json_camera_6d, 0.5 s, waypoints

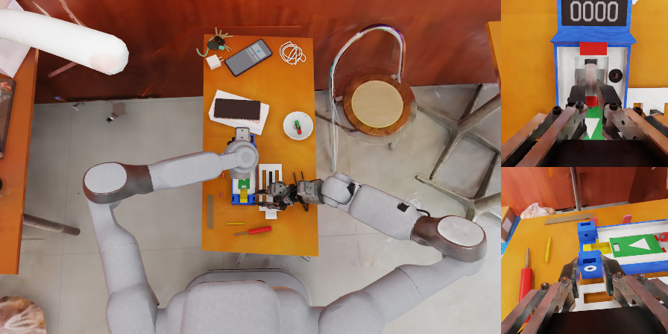R 13 105 1361, -81 13 57, 2 -97 25, 28. L -21 -25 1416, 1 0 100, 100 2 -1, 14. Camera 1391, 0 -25 -97
{"right": {"position": [0.013, 0.105, 1.361], "rotation": [-0.582, -0.209, -0.786, 0.016, -0.969, 0.246], "gripper": 0.028}, "left": {"position": [-0.021, -0.025, 1.416], "rotation": [0.019, -1.000, -0.005, 1.000, 0.019, -0.011], "gripper": 0.014}}

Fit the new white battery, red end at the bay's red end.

{"right": {"position": [0.015, 0.107, 1.363], "rotation": [-0.585, -0.211, -0.783, 0.016, -0.969, 0.248], "gripper": 0.000}, "left": {"position": [-0.021, -0.030, 1.418], "rotation": [0.019, -1.000, -0.006, 1.000, 0.019, -0.011], "gripper": 0.000}}
